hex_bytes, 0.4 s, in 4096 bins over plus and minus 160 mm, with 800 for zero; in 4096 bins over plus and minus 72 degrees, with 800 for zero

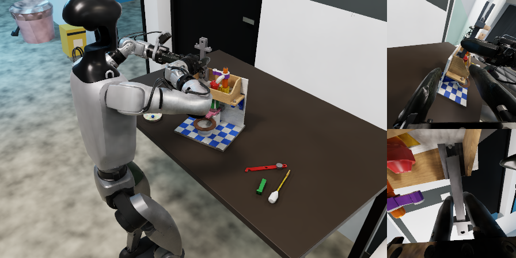R 36 523 1105, 56 12 82, -82 -4 57, 16. L -41 557 1152, 93 18 -31, -23 -36 -90, 52. Camera 783, 0 60 80, 100 0 0

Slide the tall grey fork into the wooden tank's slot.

80E7F381E7F28277DBFFF800800800800800800458
